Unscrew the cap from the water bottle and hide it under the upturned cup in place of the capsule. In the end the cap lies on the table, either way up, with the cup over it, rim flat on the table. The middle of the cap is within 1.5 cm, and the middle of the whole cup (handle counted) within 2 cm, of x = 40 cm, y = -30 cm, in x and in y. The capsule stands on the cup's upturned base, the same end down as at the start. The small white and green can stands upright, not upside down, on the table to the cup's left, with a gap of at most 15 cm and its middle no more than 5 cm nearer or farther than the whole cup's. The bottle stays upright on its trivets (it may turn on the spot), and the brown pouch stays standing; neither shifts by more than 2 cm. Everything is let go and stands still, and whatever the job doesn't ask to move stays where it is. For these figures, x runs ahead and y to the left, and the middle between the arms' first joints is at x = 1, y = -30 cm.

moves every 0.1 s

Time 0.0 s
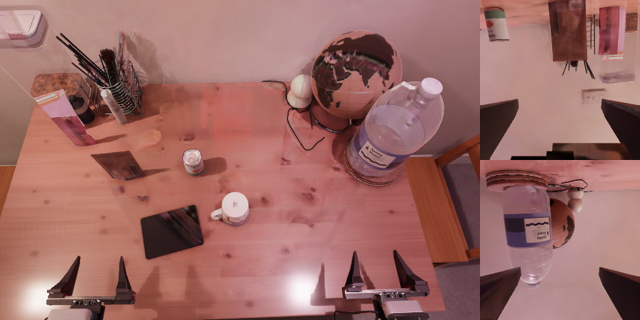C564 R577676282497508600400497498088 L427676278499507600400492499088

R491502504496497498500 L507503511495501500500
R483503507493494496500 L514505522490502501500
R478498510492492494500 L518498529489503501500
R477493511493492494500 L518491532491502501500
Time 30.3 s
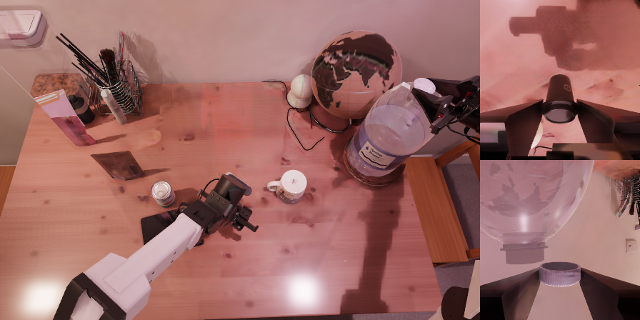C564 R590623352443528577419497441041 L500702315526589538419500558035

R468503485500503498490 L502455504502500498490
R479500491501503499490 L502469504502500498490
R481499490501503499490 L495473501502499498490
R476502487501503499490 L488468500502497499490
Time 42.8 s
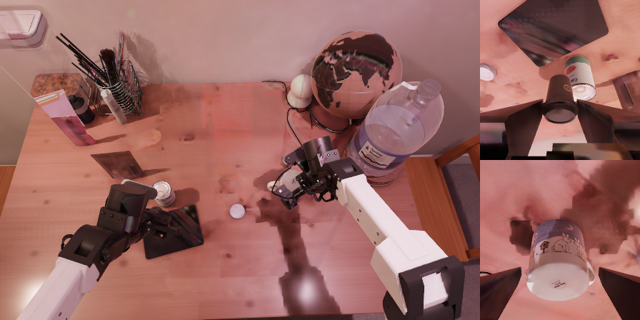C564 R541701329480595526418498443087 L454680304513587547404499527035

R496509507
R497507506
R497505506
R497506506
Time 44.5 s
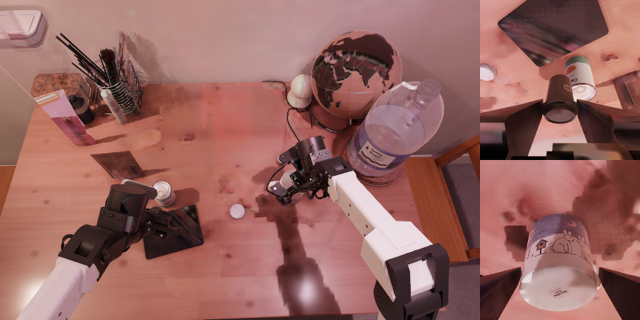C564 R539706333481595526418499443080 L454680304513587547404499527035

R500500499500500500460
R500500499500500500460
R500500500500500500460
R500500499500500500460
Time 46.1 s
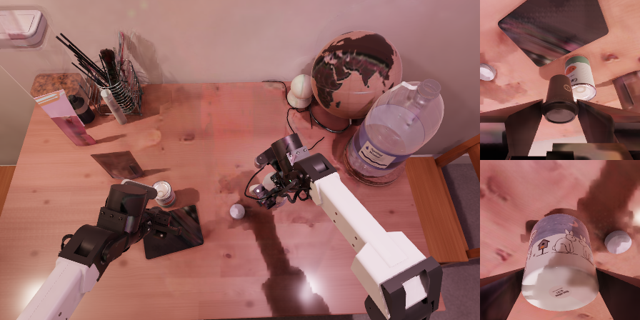C564 R524695326481595524422500438074 L454680304513587547404499527035

R475494494
R475495495501498501490
R471495494501498501490
R463494491502496501490
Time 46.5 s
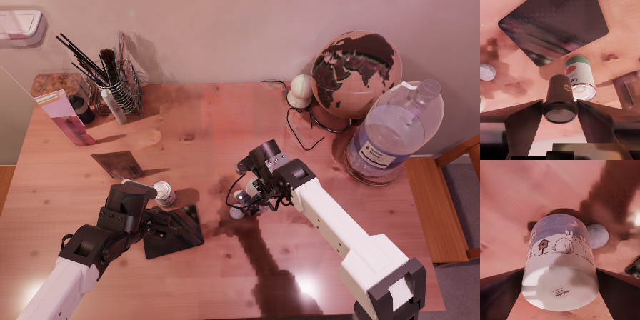C564 R513695322480595523424500435074 L454680304513587547404499527035

R472494493501497502490
R478501495501498501490
R481507497
R477509496502498501490
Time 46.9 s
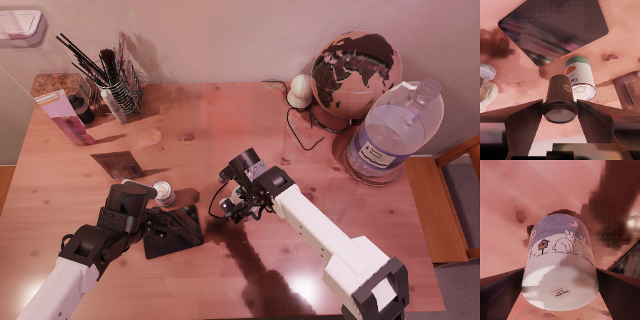C564 R504697319480595522427500432074 L454680304513587547404499527035

R482503498502498502490
R492505502
R498508504
R499509504
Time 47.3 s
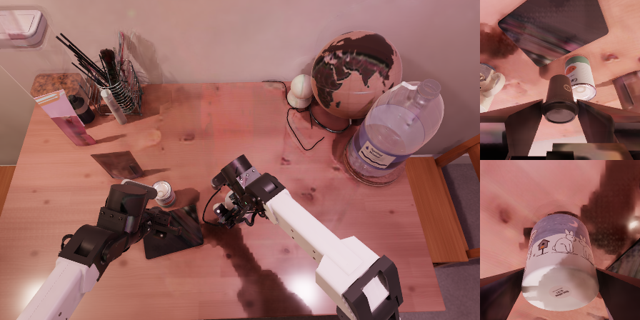C564 R501701317479595522428500431074 L454680304513587547404499527035

R499506505
R499504505
R499504505
R499504505
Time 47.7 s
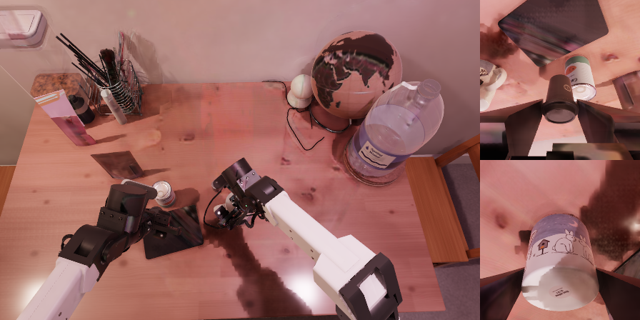C564 R501705317479595522428500431074 L454680304513587547404499527035

R499504505
R499502505
R499500504
R500500502
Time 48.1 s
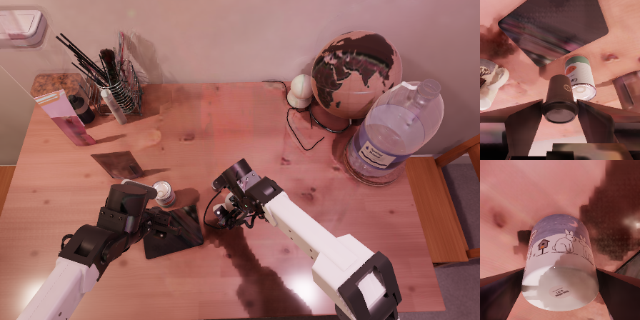C564 R500706318478595523428500431074 L454680304513587547404499527035

R500500502
R500500502
R500500502
R500500502
R500500502
R500500502
R501500502
R501500502
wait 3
R501500501500500500515
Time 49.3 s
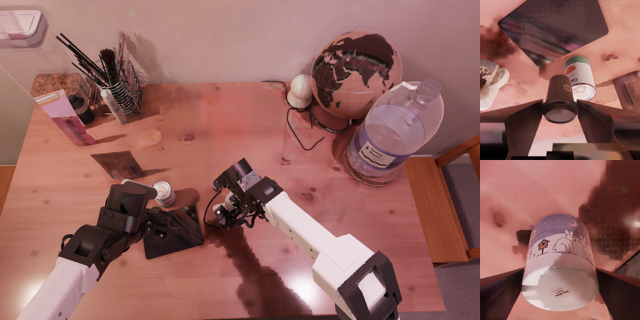C564 R500706318477595523427499431074 L454680304513587547404499527035

R501500501500500500515
R501500501500500500512
hold
hold
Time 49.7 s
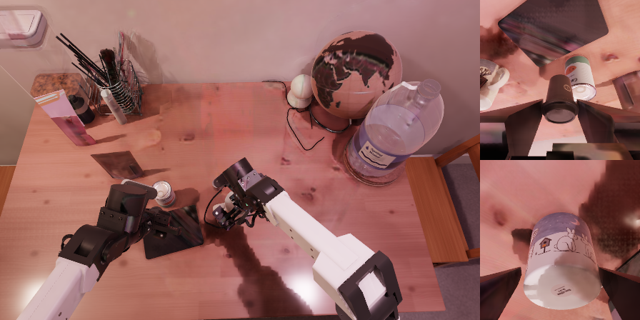C564 R500705319477594524427499431087 L454680304513587547404499527035

hold
hold
hold
hold
R503487496
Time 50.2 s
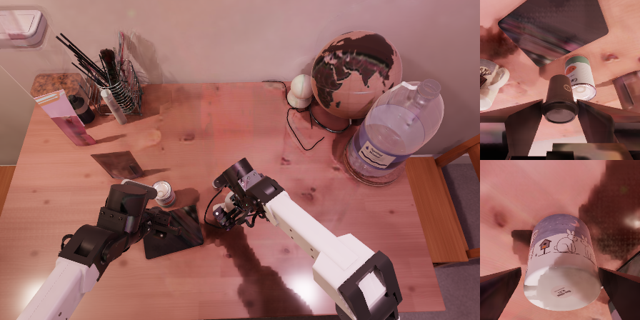C564 R501705318478595523427499431087 L454680304513587547404499527035

R506474493
R511464491501501501500 L510500503500502500490
R514463490 L520501506500504500490
R515469489501502500500 L524501506500505500490
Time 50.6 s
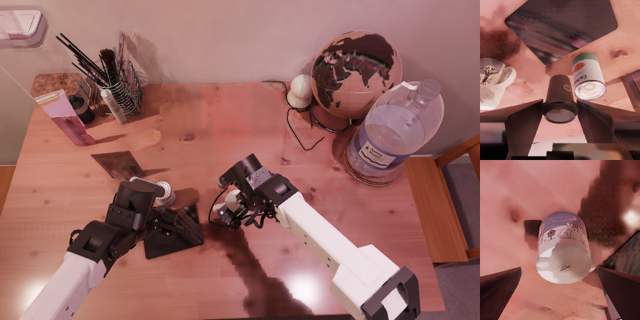C564 R505693315477594524427500432087 L458681305515588546405500531035

R522481487501503501500 L528500507500506500490
R529488486502504501500 L533499509500506500490
R531489489503505502500 L535500509500506500490
R530488491504506503500 L535501509500506500490
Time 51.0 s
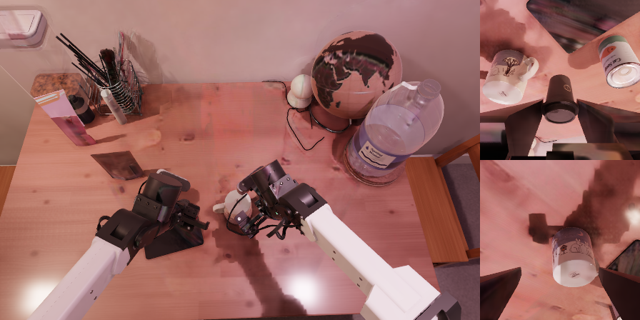C564 R516689310478594527423500436087 L471681309520587545408501539035

R531489490504506503500 L535501510500507500490
R530490490504506503500 L534501509500507501490
R530490490504505503500 L535502509500507501490
R530490489505505503500 L536502508500507501490
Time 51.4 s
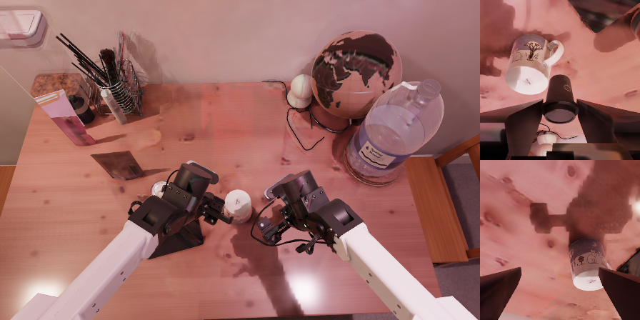C564 R529686306478592532418501443087 L486681313524587543412501548035

R530490489505505503500 L534502508500507501490
R530489489504505504500 L532506508500507501490
R529490490504505504500 L529509507499507501490
R525491491504504503500 L525510505499506501490
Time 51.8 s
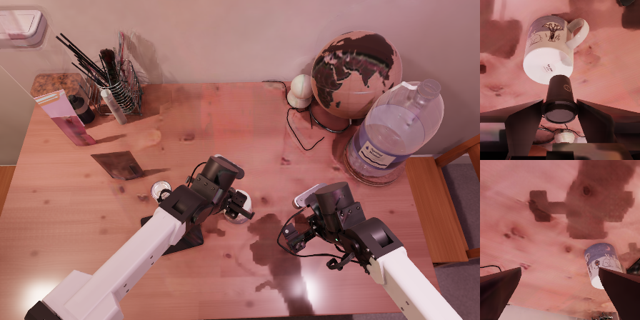C564 R542683301478590538414500449087 L498683317527587541416500555035

R516493493503502502500 L518507503500505501490
R513494495502501502500 L510510501500503501490
R512495495502501502500 L504513500
R511496495 L503514500
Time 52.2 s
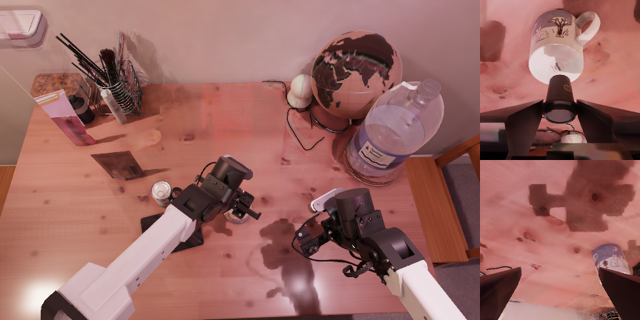C564 R548681300478589541412500452087 L501686318528587540418500557035

R508496495502501502500 L502512500
R506496495 L502510500
R505496497 L502510500
R505496497501500501500 L502510499
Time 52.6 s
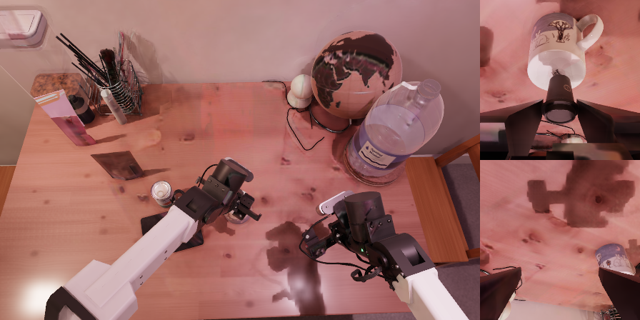C564 R551680299478588542412500453087 L501689318528587540418500557035

R506497496501501501500 L502510499
R505497496 L502509499
R502497498 L502507499
R499498498 L501504499
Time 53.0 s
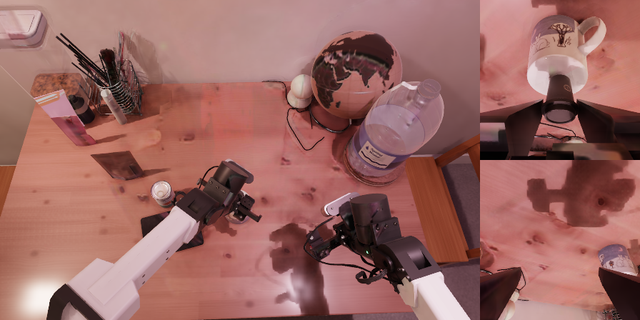C564 R553680298479588543411500455087 L502691318528587540418500557035

R498498498 L501503499
R498498499 L501503499
R499498499 L501503499
R498498499 L501503499
R498498499 L501503499
R498498499 L501503499
R499498499 L501502499
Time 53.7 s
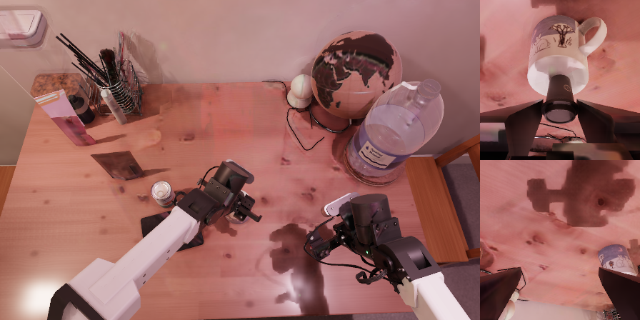C564 R553680298478588543411500455087 L502691318528587540418500558035

R498498499
R499498499
R499498499
R499498499
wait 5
L500501499499500500540
